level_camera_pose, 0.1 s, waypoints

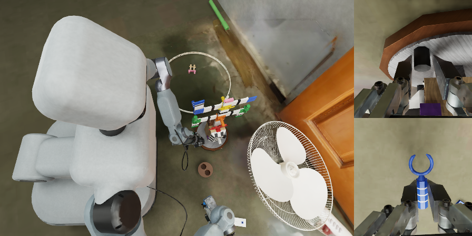R 186 1223 -65, 0 100 1, 87 0 49, 13. L 170 1254 350, 56 82 12, -20 0 98, 25. Camera 1290, 0 93 38, 100 0 0
R546806234500600501587500549013 L542814338556582512480500598025

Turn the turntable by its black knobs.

R547806234500600500588500548000 L543813337556582511481500598024
